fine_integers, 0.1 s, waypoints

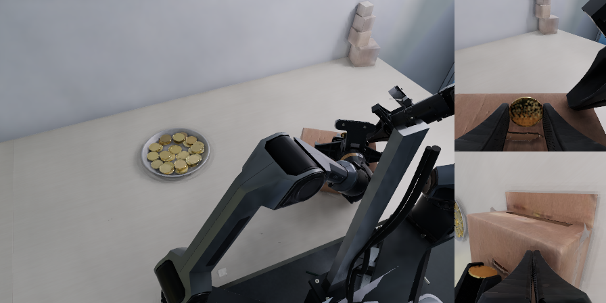R 226 -278 117, 41 51 -76, -38 -66 -65, 0. L 227 -200 136, 79 -51 -33, -54 -84 -1, 32. Camera -261 315 759, 64 -25 -72, -36 -93 0
22554,-27777,11692,-23675,6841,-3488,0,22681,-20049,13602,22333,-6628,15855,3243

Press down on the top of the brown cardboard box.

22179,-27636,11294,-23940,6791,-3340,0,22772,-19823,12807,22403,-6668,15866,2421
